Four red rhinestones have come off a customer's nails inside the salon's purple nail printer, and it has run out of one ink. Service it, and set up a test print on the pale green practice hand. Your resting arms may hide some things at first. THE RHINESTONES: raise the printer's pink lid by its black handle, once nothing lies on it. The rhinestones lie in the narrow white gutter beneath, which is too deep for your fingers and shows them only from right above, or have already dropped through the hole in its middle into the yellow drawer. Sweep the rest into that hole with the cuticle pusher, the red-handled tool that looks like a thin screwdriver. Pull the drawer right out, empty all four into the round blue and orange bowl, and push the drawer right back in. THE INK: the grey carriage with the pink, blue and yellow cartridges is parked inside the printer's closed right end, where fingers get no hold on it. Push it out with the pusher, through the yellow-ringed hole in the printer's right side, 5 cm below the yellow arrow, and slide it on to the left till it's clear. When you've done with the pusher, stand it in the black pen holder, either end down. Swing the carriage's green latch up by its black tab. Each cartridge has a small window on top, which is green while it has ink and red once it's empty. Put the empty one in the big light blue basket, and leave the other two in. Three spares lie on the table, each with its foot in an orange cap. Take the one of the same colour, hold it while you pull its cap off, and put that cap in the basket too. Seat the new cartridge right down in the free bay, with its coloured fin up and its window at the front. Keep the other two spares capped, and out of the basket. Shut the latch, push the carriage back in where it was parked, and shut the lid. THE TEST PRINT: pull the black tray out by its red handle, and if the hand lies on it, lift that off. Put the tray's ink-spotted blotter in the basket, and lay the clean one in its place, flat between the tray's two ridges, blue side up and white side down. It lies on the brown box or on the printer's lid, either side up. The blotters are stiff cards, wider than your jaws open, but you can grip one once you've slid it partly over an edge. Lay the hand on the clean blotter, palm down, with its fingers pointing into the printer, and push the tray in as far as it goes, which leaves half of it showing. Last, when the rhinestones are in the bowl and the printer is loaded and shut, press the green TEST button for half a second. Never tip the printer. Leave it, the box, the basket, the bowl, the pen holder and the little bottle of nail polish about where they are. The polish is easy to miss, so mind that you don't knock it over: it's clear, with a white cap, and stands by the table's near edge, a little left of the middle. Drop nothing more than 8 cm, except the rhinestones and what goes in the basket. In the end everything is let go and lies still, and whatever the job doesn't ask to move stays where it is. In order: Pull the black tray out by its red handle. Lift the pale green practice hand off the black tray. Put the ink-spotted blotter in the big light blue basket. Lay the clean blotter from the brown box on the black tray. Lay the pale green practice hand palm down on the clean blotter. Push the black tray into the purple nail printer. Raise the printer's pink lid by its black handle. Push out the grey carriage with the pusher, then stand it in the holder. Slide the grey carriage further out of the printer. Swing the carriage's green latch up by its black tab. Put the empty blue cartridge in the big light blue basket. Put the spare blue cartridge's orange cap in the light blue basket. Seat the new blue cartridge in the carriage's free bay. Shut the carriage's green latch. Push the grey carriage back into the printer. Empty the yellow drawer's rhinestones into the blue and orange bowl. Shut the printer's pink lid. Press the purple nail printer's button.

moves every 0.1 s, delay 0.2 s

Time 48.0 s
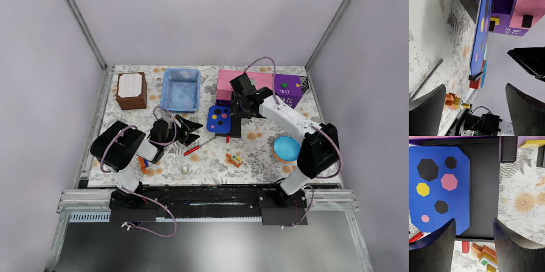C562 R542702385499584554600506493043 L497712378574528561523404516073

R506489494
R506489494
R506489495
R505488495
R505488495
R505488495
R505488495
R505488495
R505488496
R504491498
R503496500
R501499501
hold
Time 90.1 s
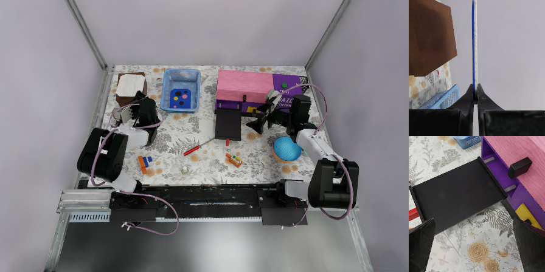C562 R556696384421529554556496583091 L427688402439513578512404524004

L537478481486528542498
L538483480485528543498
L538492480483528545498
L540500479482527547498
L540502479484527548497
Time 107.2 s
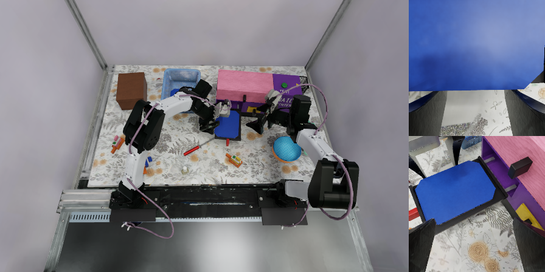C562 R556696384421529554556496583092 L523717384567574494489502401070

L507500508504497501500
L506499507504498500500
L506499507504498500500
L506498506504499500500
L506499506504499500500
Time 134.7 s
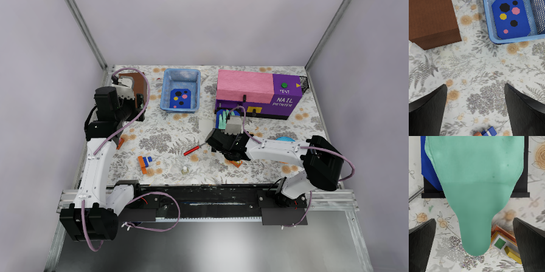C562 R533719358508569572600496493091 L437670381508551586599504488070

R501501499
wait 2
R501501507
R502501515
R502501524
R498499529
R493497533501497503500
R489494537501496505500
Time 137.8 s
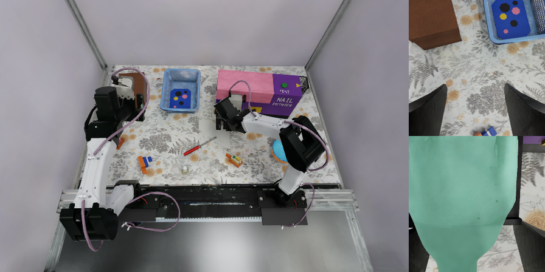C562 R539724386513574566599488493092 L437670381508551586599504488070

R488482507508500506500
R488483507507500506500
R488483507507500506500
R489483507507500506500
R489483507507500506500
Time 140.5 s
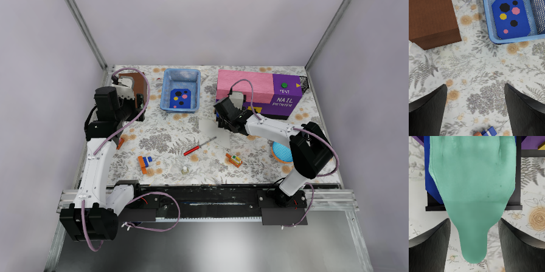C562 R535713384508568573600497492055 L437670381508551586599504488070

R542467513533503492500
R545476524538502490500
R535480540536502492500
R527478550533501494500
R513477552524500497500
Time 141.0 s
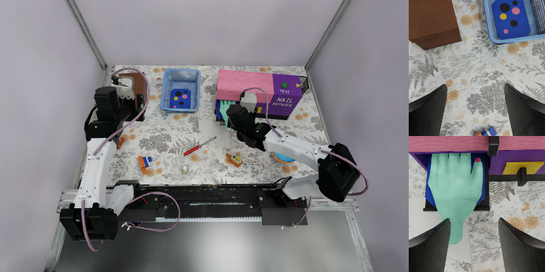C562 R546700384509543590600497491055 L437670381508551586599504488070

R503483547516498498500
R497492538508496498500
R494496533504495499500
R492495529503494500500
R490494528503494500500
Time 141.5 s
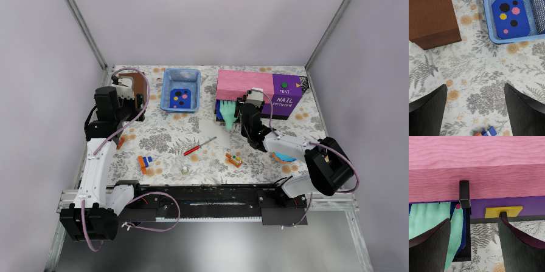C562 R554697399515521596599496485055 L437670381508551586599504488070

R490496521502494500500
R490497515501495499500
R491497511500495499500
R492496510500495499500
R492497510500495499500
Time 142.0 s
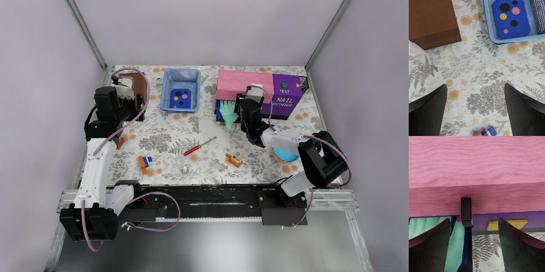C562 R553697404514520597599497486055 L437670381508551586599504488070

R492498509500496499500
R493498509500496499500
R493498509500496499500
R493498509500496499500
R493498509500496499500
R493498509500496499500
R494499508500497500500
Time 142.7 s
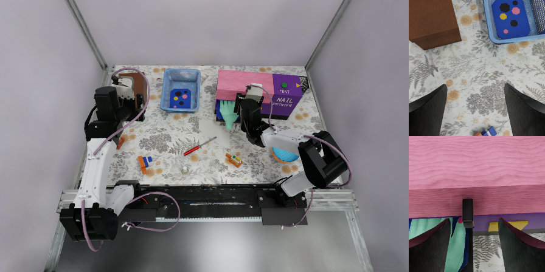C562 R553697405514519597599496487055 L437670381508551586599504488070

R496500505
R498501502
hold
hold
hold
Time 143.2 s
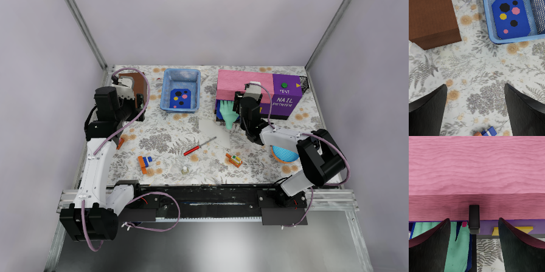C562 R552696406511519597599496489055 L437670381508551586599504488070

R499500501500499500494
R500500501500499500494
R500500501500500500488
R500500501500500500488
R499500500500500500488
R500500500500500500488
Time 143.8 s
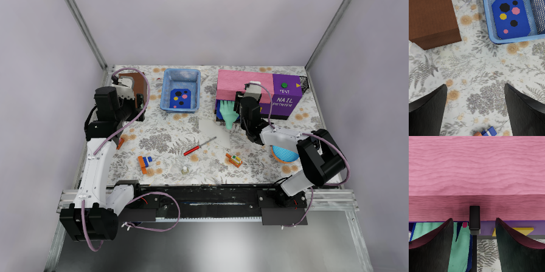C562 R551696407511519598599496490045 L437670381508551586599504488070

R499500500500500500488
R499500500500500500488
R499500500500500500488
R499500500500500500488
R499500500500500500488
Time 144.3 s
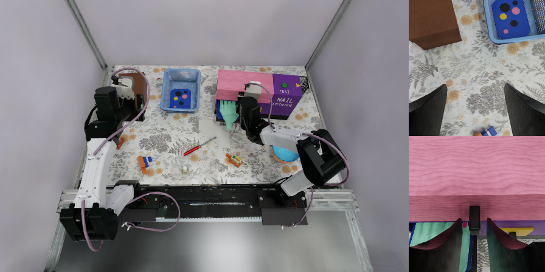C562 R551696407511519598599496490025 L437670381508551586599504488070

R500500500500500500490
R500500500500500500492
R500500500500500500493
R499500500500500500495
R499500500500499500495
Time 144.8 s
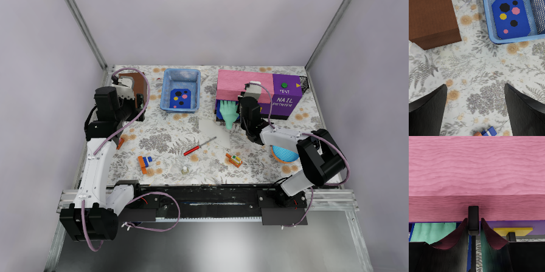C562 R552696407511519597599496489012 L437670381508551586599504488070

R499487499499500500504
R499473497498500500500
R499458498496499500500
R501444500496499501500
R501434505498499502500
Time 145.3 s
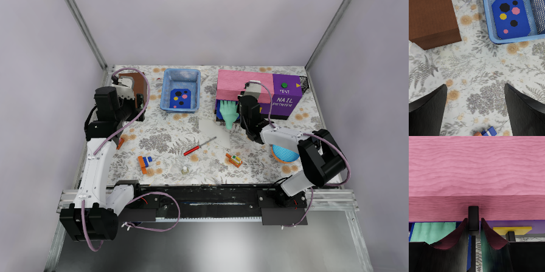C562 R552695406512522597599495489012 L437670381508551586599504488070

R500426510501500504500
R501422518504500505500
R502417526506501506500
R503419535508501507500
R503429540506502506500
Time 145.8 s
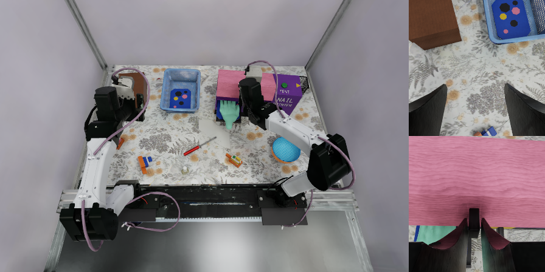C562 R552682406511536592599489492013 L437670381508551586599504488070

R503449541502501504500
R503464539498500502500
R503473540496499501500
R503478541496499501500
R503485543495498501500
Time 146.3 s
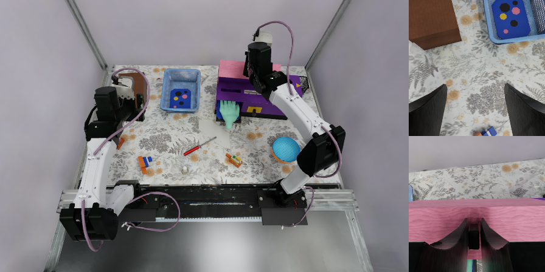C562 R553658423512533594599495489012 L437670381508551586599504488070

R503490543495498501500
R502496537495498501500
R501499529496498501500
R500502515496499501500
R500502505497499501500
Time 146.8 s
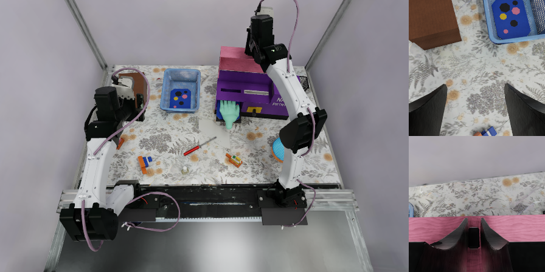C562 R555652441512538592599495489012 L437670381508551586599504488070

R499502500
R499502499
R499502498
R499502499
R499502499
R499502499
R499502498
R499502499
R499502499
R499502499
R499502499
R499502499
R499502498
R499502498
R499502499
R499502499
R499502499
R499502499
R499502499
R499502499499499501540
R499502499499499500540
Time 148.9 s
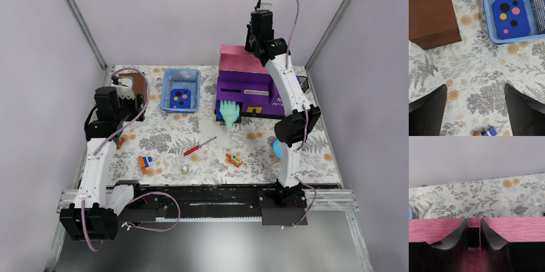C562 R555652443512539591599495489012 L437670381508551586599504488070

R499502498499500500540
R501501498500501500540
R502501498500501500540
R502502498500501499525
R502501498
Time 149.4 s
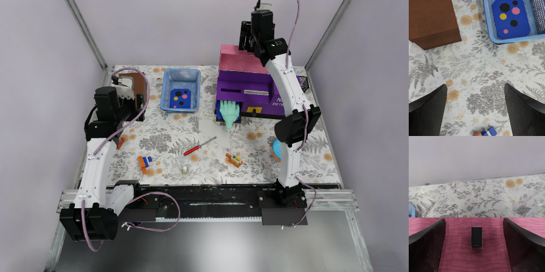C562 R554653444509540591600496492078 L437670381508551586599504488070

R502501498
R502499498
R502499498
R501493485
R500487471
R498485447
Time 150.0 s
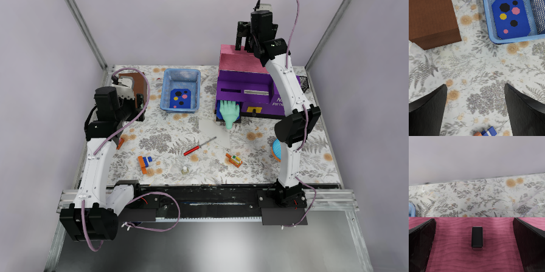C562 R554654444509541591600496492092 L437670381508551586599504488070

R497480426
R495498416500503500500
R496517418498505500500
R503550448495509501500
R509573477492513501500
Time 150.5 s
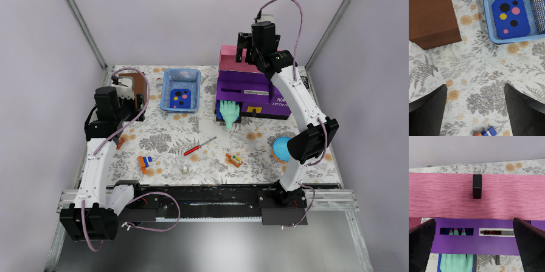C562 R552653422507543590600496494092 L437670381508551586599504488070

R512585499491515502500
R512588506490515502500
R517571509494513502500
R523555511497512501500
R527533511501509501500
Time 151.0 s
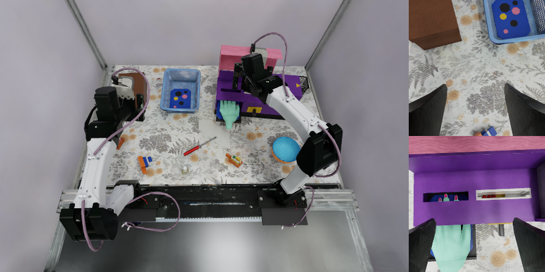C562 R553681411514556582599495487092 L437670381508551586599504488070

R526518512503506501500
R517509508503504500500
R509506504
R503505500
R502507497
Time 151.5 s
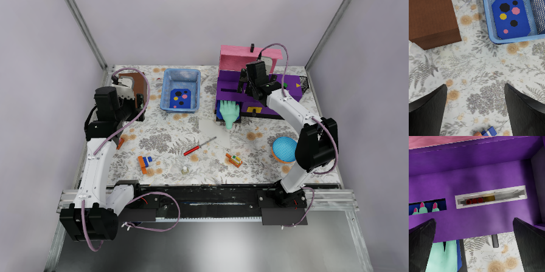C562 R561691415520557579597497478092 L437670381508551586599504488070

R503508496
R503508496498500498500
R503509496498500497500
R503509496498500497500
R503508495498500497500
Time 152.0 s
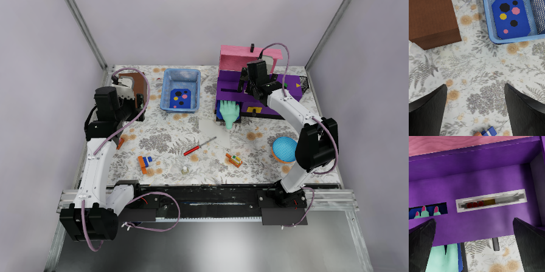C562 R561691416519556580597498478092 L437670381508551586599504488070

R504508495498501497500
R504509496498501497500
R504508495498501497500
R504508496498501497500
R496508490496494494460
R489509484494487491460
R476509474491475487460
R465509465488466483486
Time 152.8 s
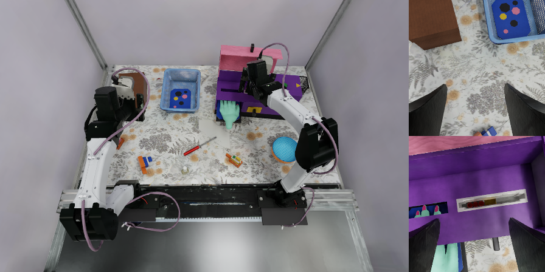C562 R561691416518557580598498480067 L437670381508551586599504488070

R459506457487459480491
R459503453486456479500
R461502452486455478500
R461502453486454478500
R460502455487454478500
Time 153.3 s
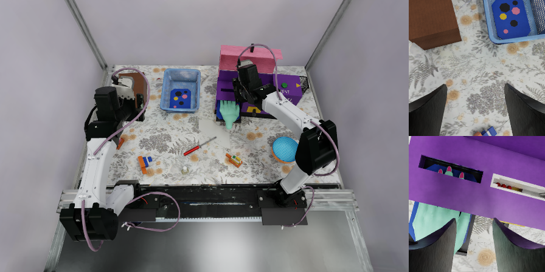C562 R547693407496565576596481522041 L437670381508551586599504488070

R460504455487453479500
R461512455486453478500
R463521454485453476500
R464526453484453476500
R465527452485453476500
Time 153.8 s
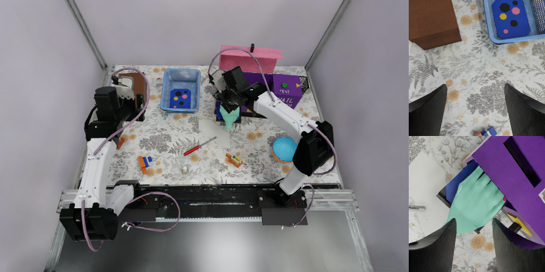C562 R531692394473576559564469570041 L437670381508551586599504488070

R466527452485453477500
R467527452485453477500
R468529452485453477500
R470530452485453477500
R473531452485454477500
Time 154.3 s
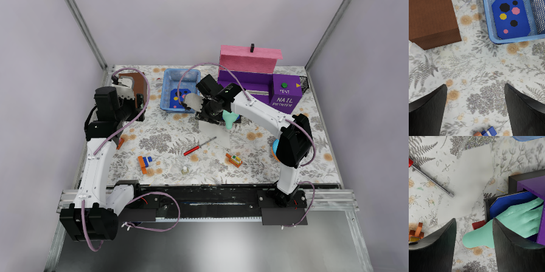C562 R513700382468590530509471595041 L437670381508551586599504488070

R476529452485455477500
R484534459487464480500
R494539465489472483500
R506538474492482487500
R510533483494489491500
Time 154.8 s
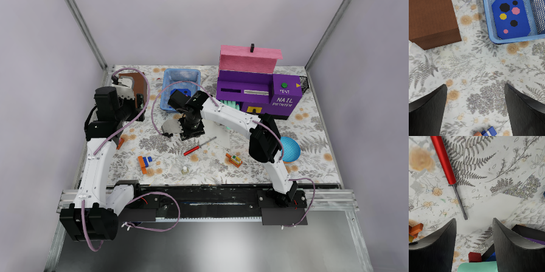C562 R496712370479598505457486589041 L437670381508551586599504488070

R511523487496494493500
R508516489497496495500
R506510490497497496500
R508509490497497495500
R509509489496497494500
